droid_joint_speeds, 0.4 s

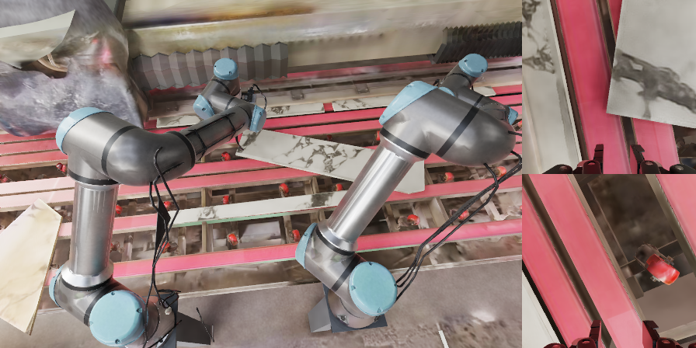R joints 42 -48 78 -129 -80 -110, 644 -747 54, 23 0 -97, -87 44 -20, 41. L joints 55 -50 79 -126 -86 -113, 699 2 51, 13 0 -99, -97 20 -13, 28. Camera -105 -40 1002, 50 -3 -86, -11 -99 -2

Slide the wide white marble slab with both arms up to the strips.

[-0.04, -0.10, 0.16, -0.03, -0.03, 0.14, 0.54, 0.00, -0.04, 0.05, 0.06, -0.05, 0.08, 0.81]
